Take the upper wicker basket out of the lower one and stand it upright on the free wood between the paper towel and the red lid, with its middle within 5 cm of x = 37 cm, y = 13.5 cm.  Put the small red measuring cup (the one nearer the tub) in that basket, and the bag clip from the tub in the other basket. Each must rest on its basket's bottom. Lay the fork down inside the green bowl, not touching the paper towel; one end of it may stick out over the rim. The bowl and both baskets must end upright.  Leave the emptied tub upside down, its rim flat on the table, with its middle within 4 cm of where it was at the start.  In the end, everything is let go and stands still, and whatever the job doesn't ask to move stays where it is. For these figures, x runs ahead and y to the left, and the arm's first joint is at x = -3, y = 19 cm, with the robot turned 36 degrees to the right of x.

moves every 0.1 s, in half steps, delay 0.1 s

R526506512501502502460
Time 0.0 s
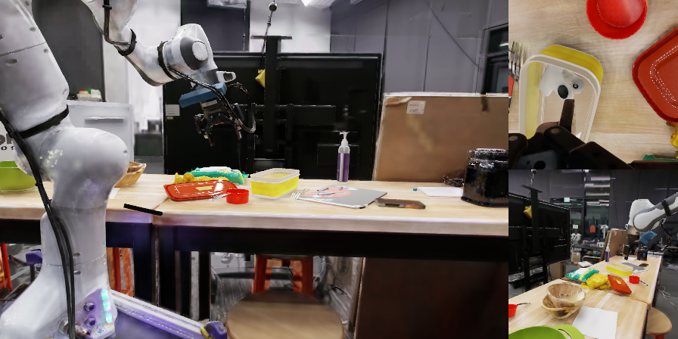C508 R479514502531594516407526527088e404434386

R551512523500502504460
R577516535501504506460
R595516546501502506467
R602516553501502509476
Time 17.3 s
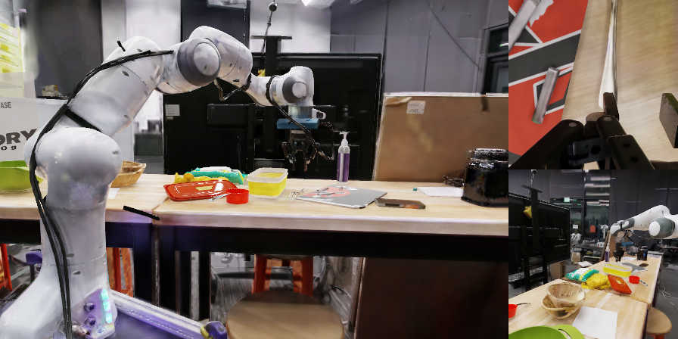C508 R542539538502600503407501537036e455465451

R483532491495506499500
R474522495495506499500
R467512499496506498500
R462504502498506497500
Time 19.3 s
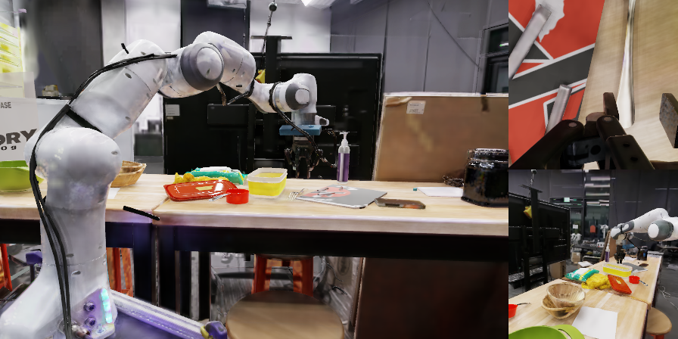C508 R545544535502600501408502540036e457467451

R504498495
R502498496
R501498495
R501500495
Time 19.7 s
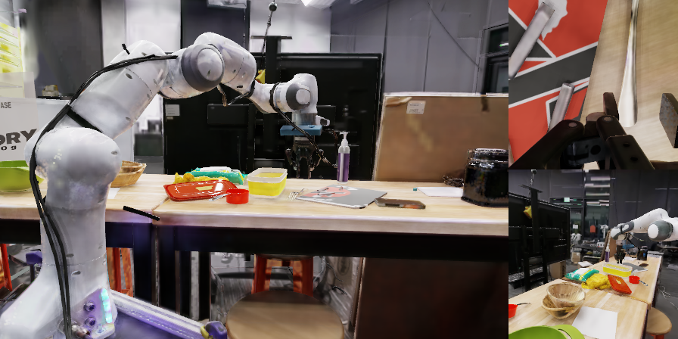C508 R545544536503600501408502540036e457468451

R502500496
hold
hold
hold
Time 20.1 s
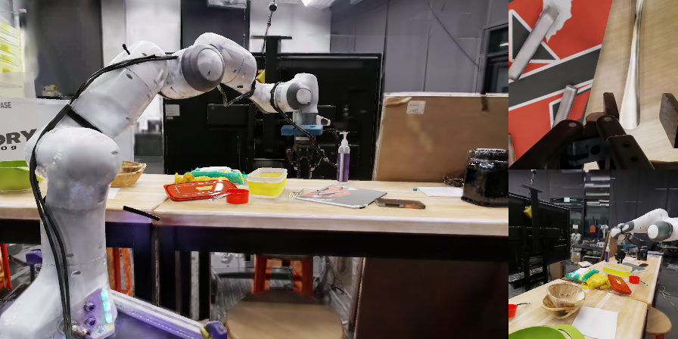C508 R546544535503600500408502539036e457468451

hold
hold
hold
hold
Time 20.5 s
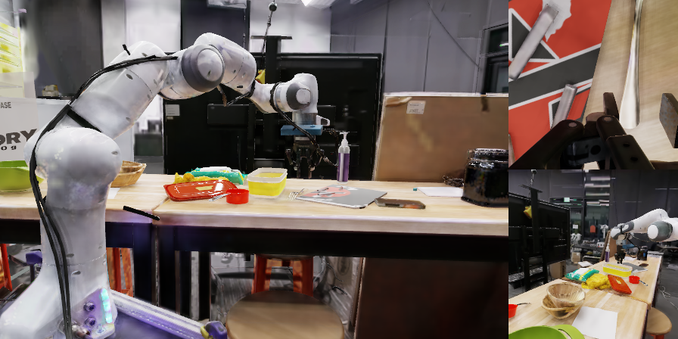C508 R545544535503600500408503539036e457468452

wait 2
R497506499
R498512501
R497516502
R497520502
R497520502501500502500
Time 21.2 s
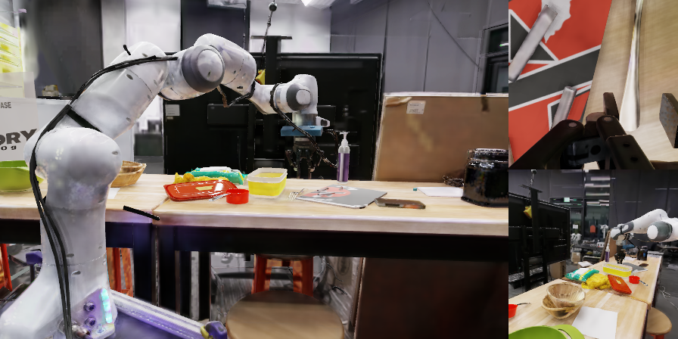C508 R545545535503600500408503539036e457469452

R497520502
R498520504
R498520504
R499518505
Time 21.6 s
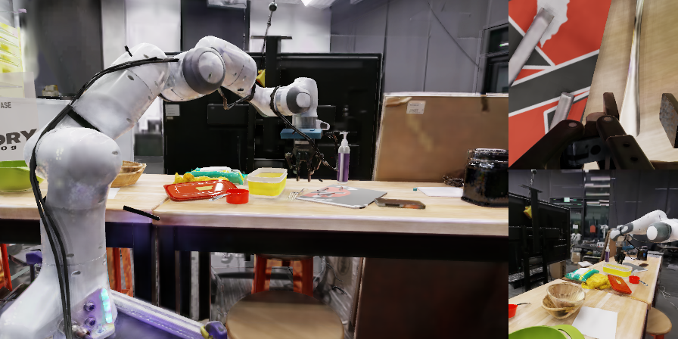C508 R545548535502600499408502539036e457470452

R499520505503500501500
R499522505
R500522507
R500522507
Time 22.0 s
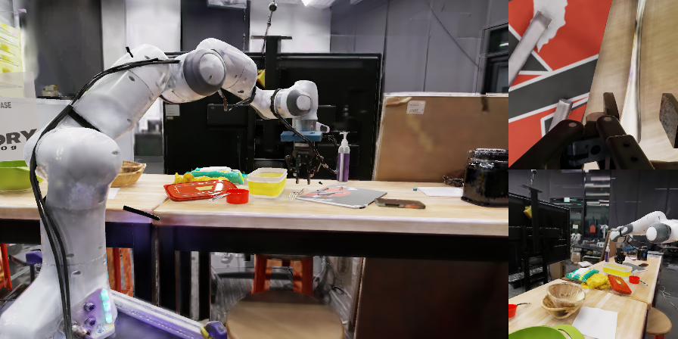C508 R545550534501600498408502539036e458470453

R501522509
R501520509
R499522510
R499522510
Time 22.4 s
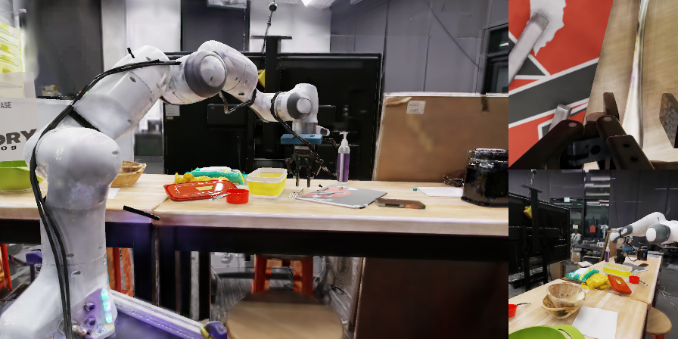C508 R545553534501600497408502539036e458471453

R498522508
R498524508
R497524507
R497522507
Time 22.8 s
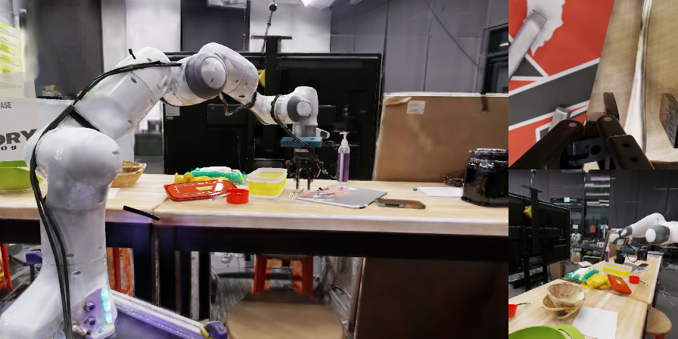C508 R545555535501600497408502539036e458472454

R497522507
R497522507
R494522506
R494524506
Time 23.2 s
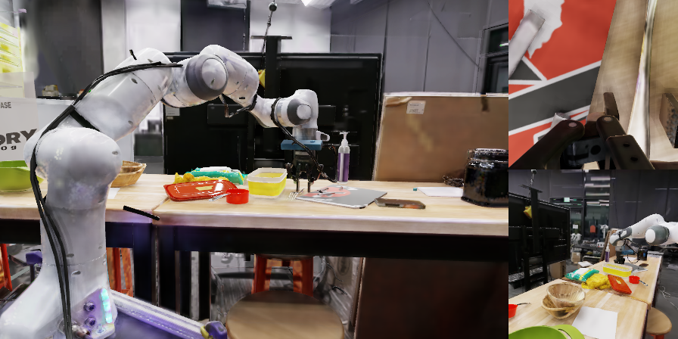C508 R545557535501600497408502539036e459473454

R500500500500500500500
hold
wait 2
R500502500500500500464
R500502500500500500464
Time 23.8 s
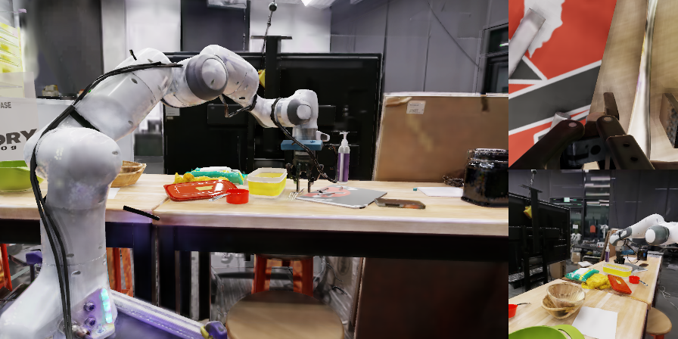C508 R545557535501600497408502539032e459473454

R500504500500500500468
R498504501500500500477
R498504501500500500486
R498504501500500500486
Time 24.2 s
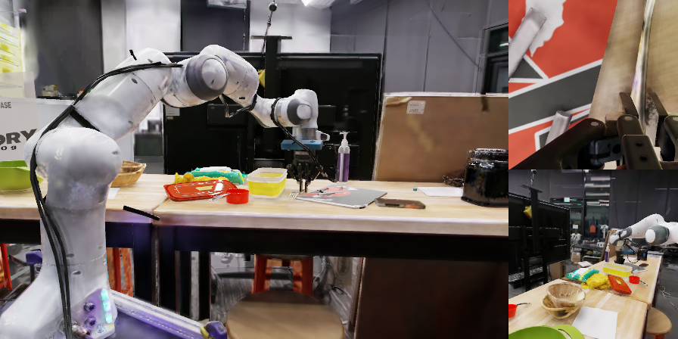C508 R545557535501600497408503539013e459473454

R498504501501500502486
R498504501
R498504501
R498504501
R500492500
R500480500
R499454498
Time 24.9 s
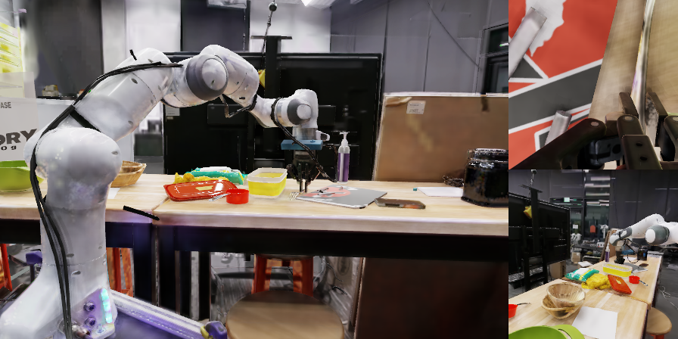C508 R545557535501600497408502538013e459473454

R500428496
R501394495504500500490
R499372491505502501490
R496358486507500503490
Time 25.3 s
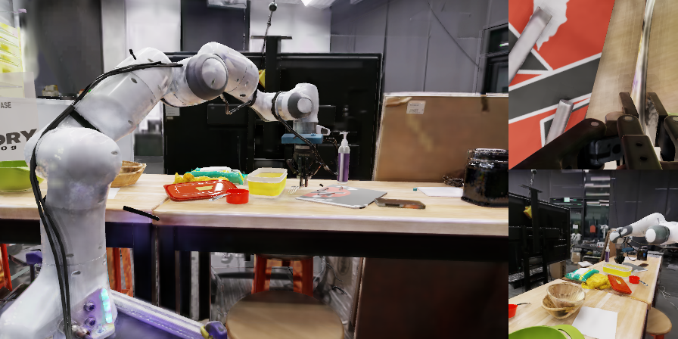C508 R545550535501600497408502538013e459472453

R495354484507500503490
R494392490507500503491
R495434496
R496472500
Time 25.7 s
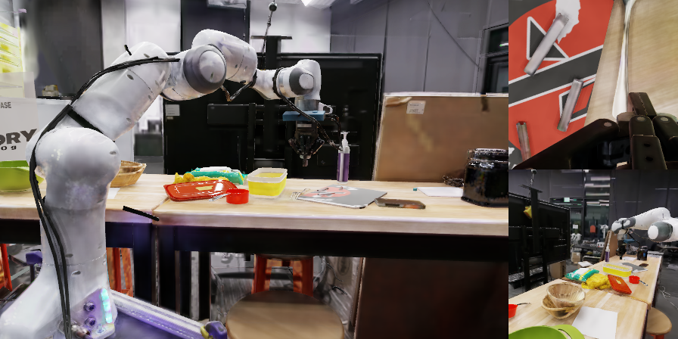C508 R546532533500600499408501539000e458469451

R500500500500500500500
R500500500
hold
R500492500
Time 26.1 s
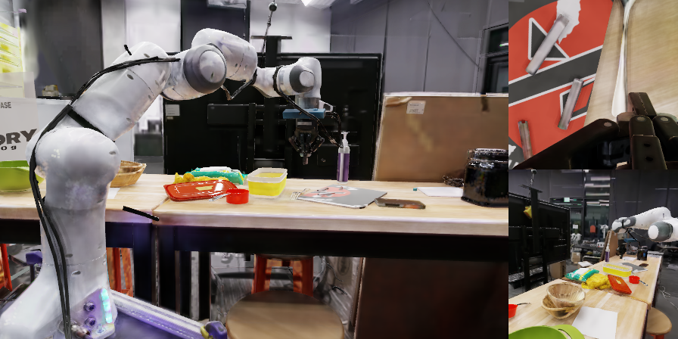C508 R546532533500600499408501539000e459469451

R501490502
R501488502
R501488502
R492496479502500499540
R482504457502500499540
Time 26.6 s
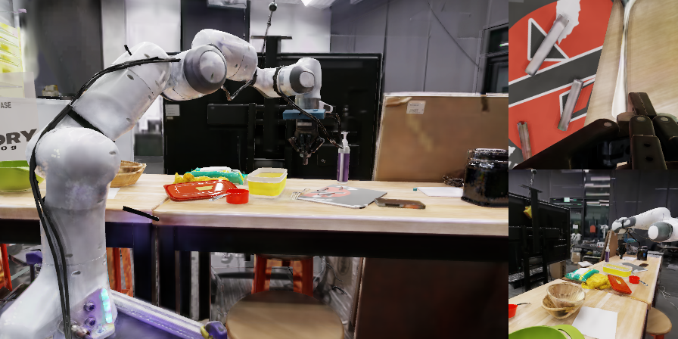C508 R545532532500600498408501539002e458468450

R472510438501500497540
R464514421502500496533
R456514410502498496525
R448516405502498496516
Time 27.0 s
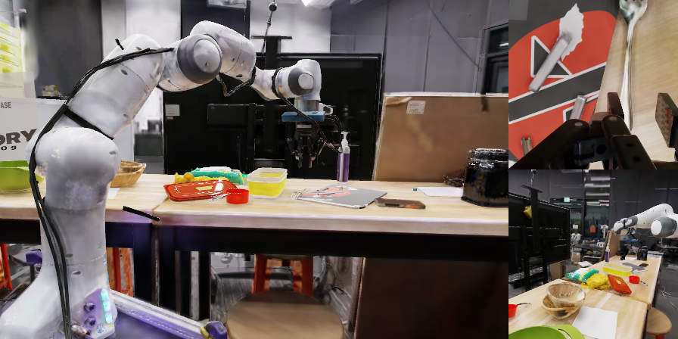C508 R544534527500600498408501540034e455462447

R446518406502498496507
R446522409
R451528427
R459532443
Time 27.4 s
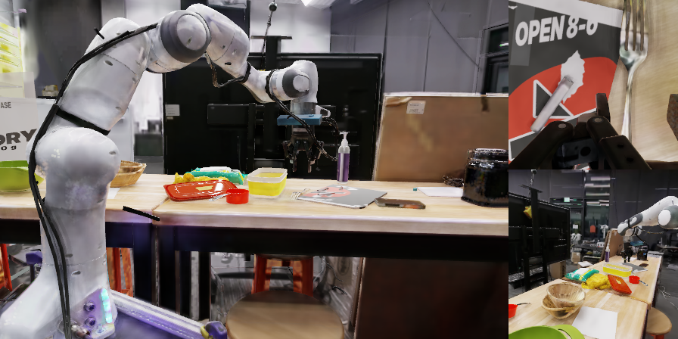C508 R540537517501600498409501540046e450453440

R466536462
R471536475
R470526485
R465516493
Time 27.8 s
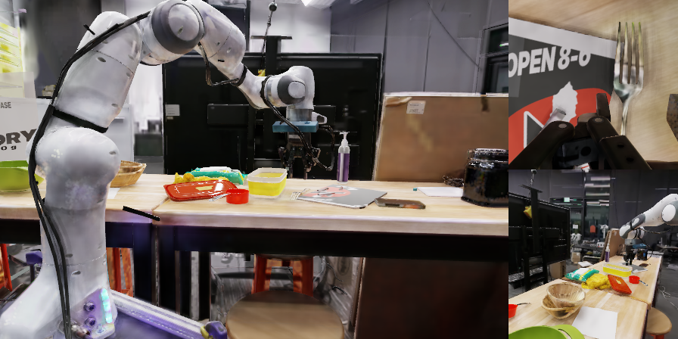C508 R536543513500600498409501540046e447449437

R460504496
R456496496
R462494495
R467494492
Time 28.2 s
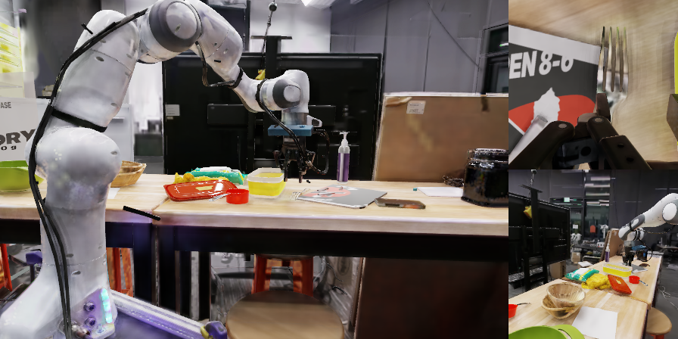C508 R532545513500600498408501538046e445448437

R476494491504504495500
R480496491502504496500
R496496489502504496500
R508498486502504496500
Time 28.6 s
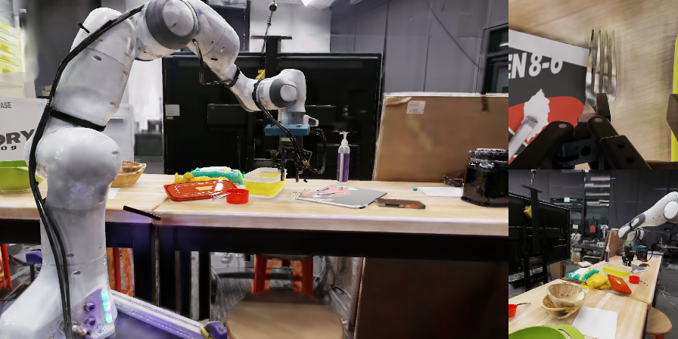C508 R530544514500600498407501538046e444447436

R509498488502504496500
R517498485502504496500
R520498486502504496500
R524498486502504496500
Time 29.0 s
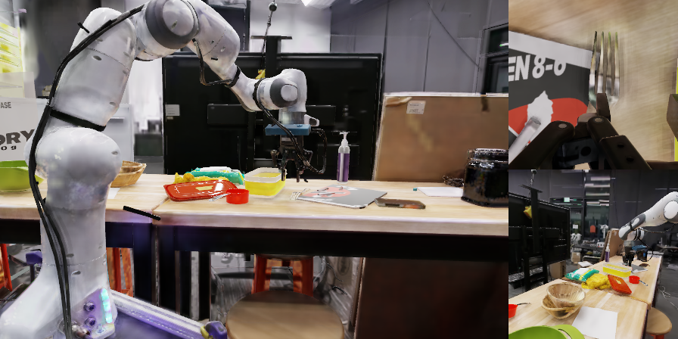C508 R531544513501600498408501538046e444447436

R526498489
R528498492
R529498494
R526500496
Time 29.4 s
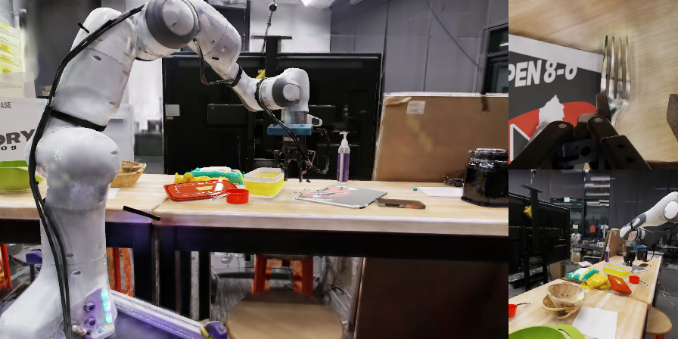C508 R533544511501600499408501540046e444447435

R520500498
R516500500
R513500499
R512500500
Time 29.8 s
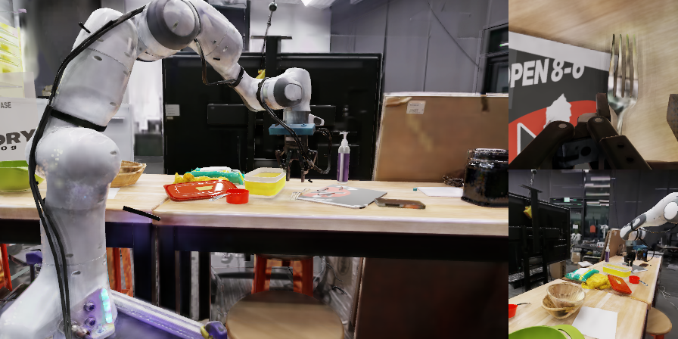C508 R534544511501600499408502540046e445448436

R511500498
R511500498
R509502499
R505502501
hold
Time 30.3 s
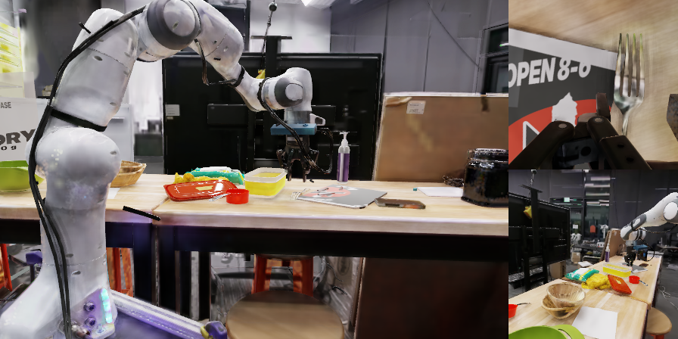C508 R536544510502600499408502540046e445448436

hold
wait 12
R496512500
R496524500502500503500
R495536499
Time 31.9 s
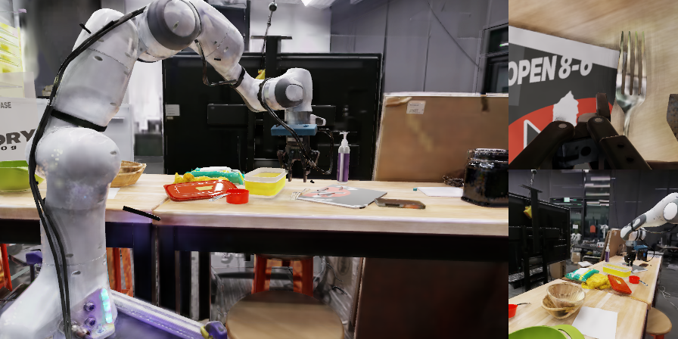C508 R536544511502600499408502540046e445448436

R495544496501500506500
R497536495
R499530494
R499526494
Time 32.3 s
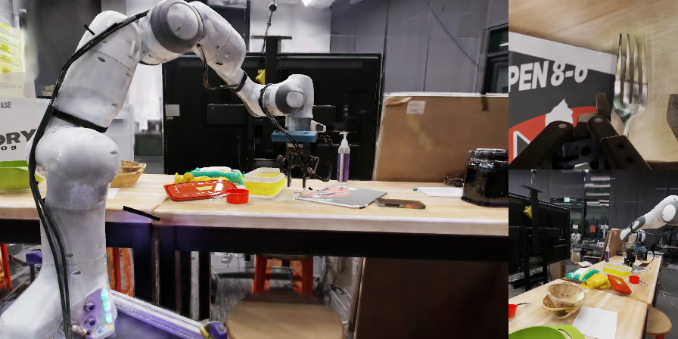C508 R536549511500600500408500540046e447449437

R498518497
R495518496
R495520496
R495518496
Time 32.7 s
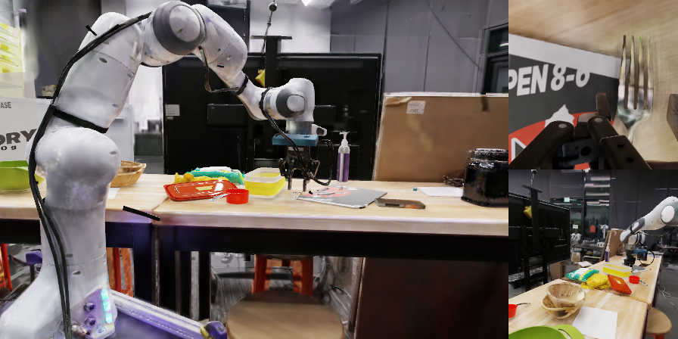C508 R536552511500600500408500540046e447450438

R495520496
R493522497
R493520497
R493516497
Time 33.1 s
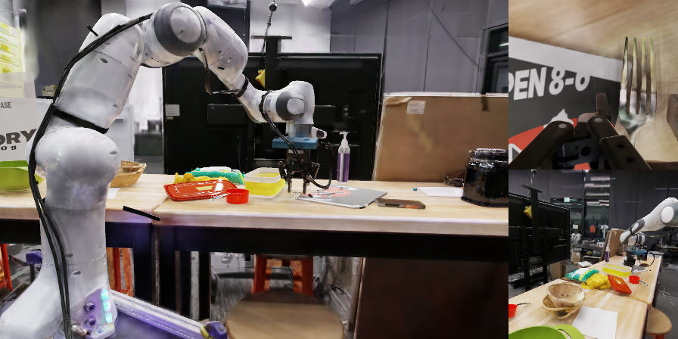C508 R536554511500600500408500540046e448451438

R495510496
R495506496
R495504496
R495504496
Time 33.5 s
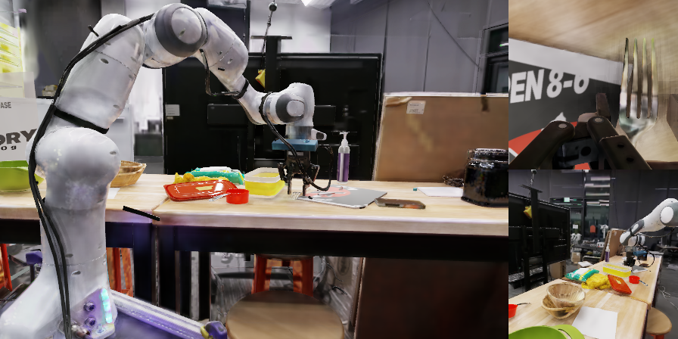C508 R536555511500600500408500540046e448451438

R495502496
R495500496
R496496498
R496496498
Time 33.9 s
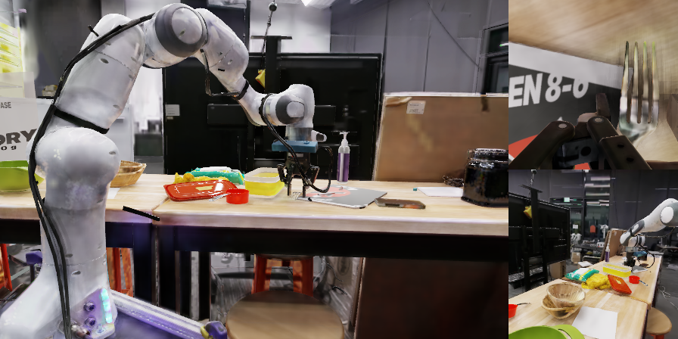C508 R536556511499600500408499540046e448451438

R497494499
R496494498
R499496498
hold
hold
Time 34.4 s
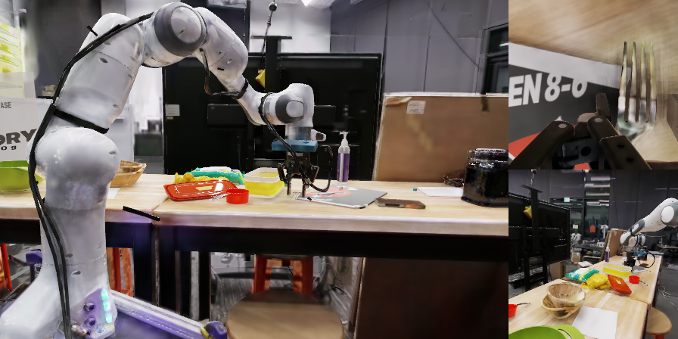C508 R535556511499600500408499540046e448451438

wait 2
R500504500
R500504500
R500504500500500500460
R501504502500500500460
R501502502502500499460
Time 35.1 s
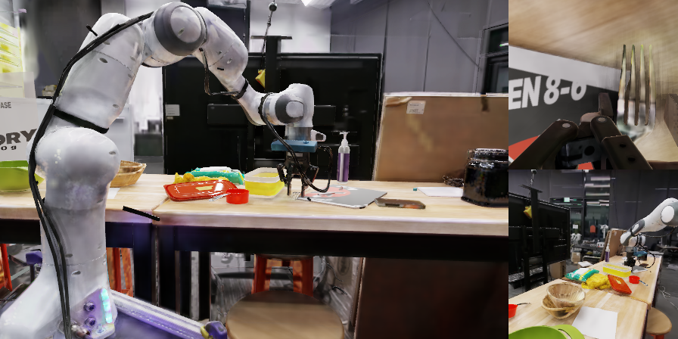C508 R535556510499600500408499540037e448451438

R501502502502500499467
R501502502500500500473
R501502502500500500473
R501502502500500500473
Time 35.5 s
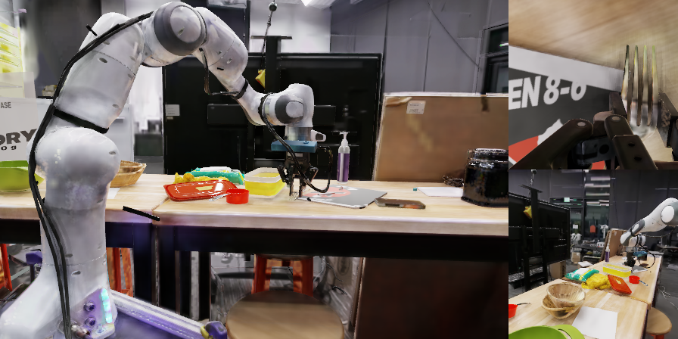C508 R535556510499600500408499540027e448450438

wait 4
R501496502
R501488502
R503482501
R503476501
R503470501
R502466499
R502470499
R499476498
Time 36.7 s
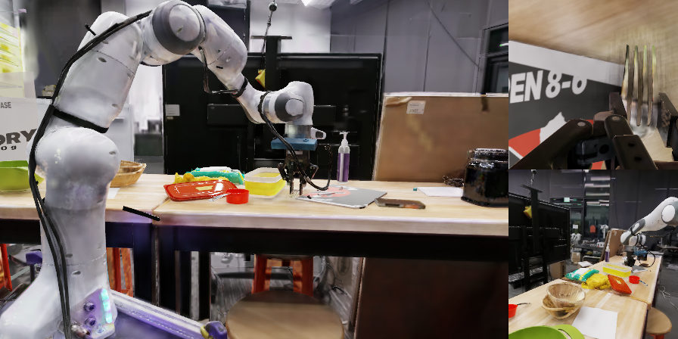C508 R535554511500600501408500540027e447450437

R498482497
R498486497
R498488497
R498488497
R498488497
